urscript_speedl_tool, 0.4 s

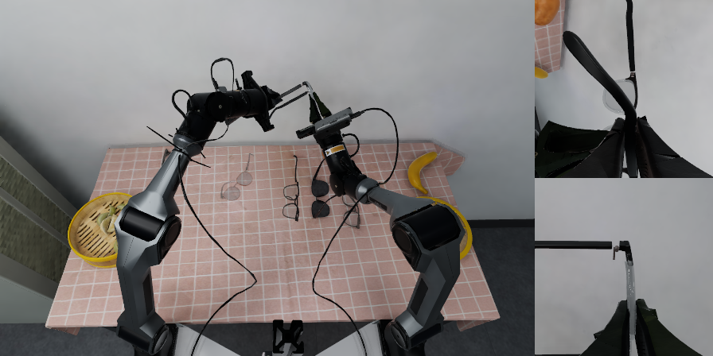R 111 566 622, -31 -38 87, 88 -47 11, 4. L 13 559 613, 61 48 63, -37 -53 76, 8. Camera 923, -1 83 56, 100 1 0

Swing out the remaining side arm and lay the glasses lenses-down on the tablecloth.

speedl(in_tool([0.006, -0.002, 0.000, 0.00, 0.02, 0.01]), a=5) # right
rq_move(188) # right
speedl(in_tool([0.002, -0.002, 0.002, 0.01, 0.02, -0.01]), a=5) # left
rq_move(255) # left
